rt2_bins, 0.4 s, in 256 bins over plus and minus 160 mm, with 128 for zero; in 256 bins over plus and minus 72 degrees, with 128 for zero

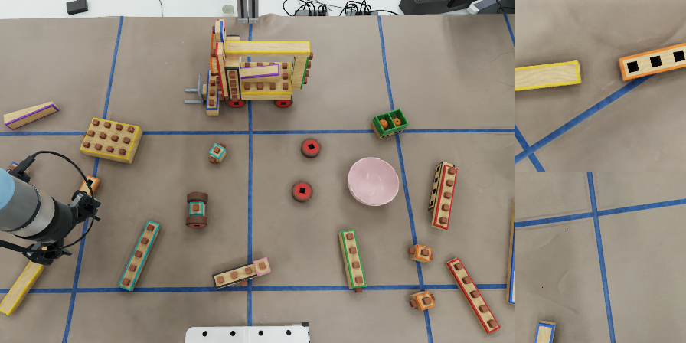R 434 -796 193, -8 -4 -100, -15 -99 6, 88. L 311 342 107, -1 2 -100, 83 -55 -2, 82. Camera 186 -21 805, 35 -1 -94, -2 -100 0

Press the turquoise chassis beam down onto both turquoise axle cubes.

0 128 128 128 128 128 128 0 115 85 116 127 128 140 14
